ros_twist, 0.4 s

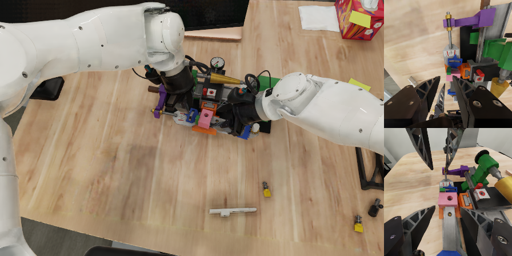R 483 -43 122, 11 70 -71, 98 -17 -1, 54. L 479 43 175, -6 -26 -96, 98 -20 -1, 27. Camera 81 -15 802, 47 6 -88, 13 -99 0

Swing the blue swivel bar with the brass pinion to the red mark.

right_twist: {linear: {x: -0.003, y: -0.008, z: 0.011}, angular: {x: 0.00, y: 0.00, z: 0.00}}
right_gripper: {position: 0.054}
left_twist: {linear: {x: 0.000, y: 0.000, z: 0.000}, angular: {x: 0.00, y: 0.00, z: 0.00}}
left_gripper: {position: 0.028}
